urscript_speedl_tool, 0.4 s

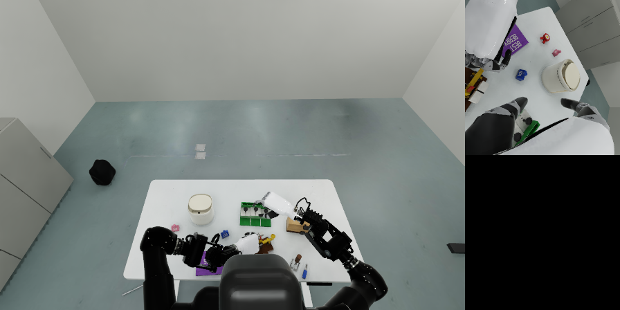R 84 898 498, -80 60 -2, -51 -66 55, 43, tips -25 129 203, -31 187 213, -39 127 163, -60 130 156, -81 134 150. L 37 1055 400, -10 95 31, 99 5 15, 31, tips 28 113 189, 30 180 200, 37 127 148, 58 132 141, 79 136 135. Camera 1126, -2 73 68, 100 3 0

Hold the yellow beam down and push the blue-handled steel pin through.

speedl(in_tool([0.063, -0.012, -0.021, -0.25, 0.45, 0.48]), a=5) # right
rq_move(130) # right
set_thumb([0.000, 0.000, 0.000]) # right
set_index([0.000, 0.000, 0.000]) # right
set_middle([0.000, 0.000, 0.000]) # right
set_ring([0.000, 0.000, 0.000]) # right
set_little([0.000, 0.000, 0.000]) # right
speedl(in_tool([0.001, 0.000, -0.001, 0.00, 0.00, 0.00]), a=5) # left
rq_move(152) # left
set_thumb([0.000, 0.000, 0.000]) # left
set_index([0.000, 0.000, 0.000]) # left
set_middle([0.000, 0.000, 0.000]) # left
set_ring([0.000, 0.000, 0.000]) # left
set_little([0.000, 0.000, 0.000]) # left
